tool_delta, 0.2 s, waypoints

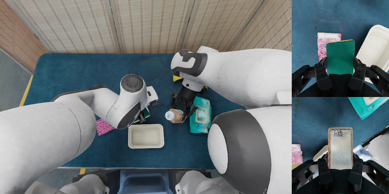R 144 741 205, -31 72 -62, 69 -28 -67, 49. L -48 756 223, 0 100 1, 41 1 -91, 59. Camera 867, -1 93 38, 100 1 0

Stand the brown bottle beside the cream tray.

R492512509485483477477 L498536498499501520499
